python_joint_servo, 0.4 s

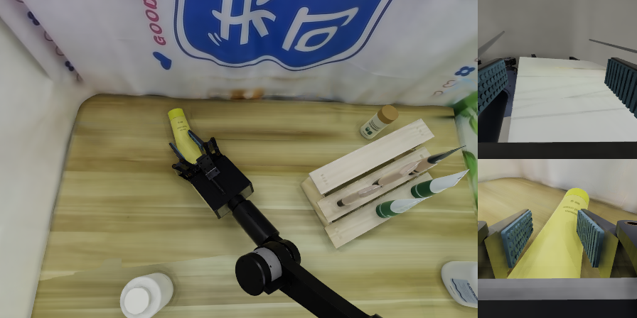R joints -41 104 -24 -70 17 137, 692 41 32, 80 50 -33, 54 -84 2, 44. L joints -55 1 -106 77 -128 69, 296 500 473, 27 2 -96, 96 0 27, 84. Camera 427 -28 665, 32 -8 -94, -11 -99 5
right.servo_j([-0.723, 1.812, -0.416, -1.219, 0.302, 2.386])
right.gripper.move(0.044)
left.servo_j([-0.966, 0.025, -1.851, 1.353, -2.230, 1.200])
left.gripper.move(0.084)

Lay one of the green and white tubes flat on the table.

right.servo_j([-0.692, 1.648, -0.670, -0.902, 0.316, 2.064])
right.gripper.move(0.067)
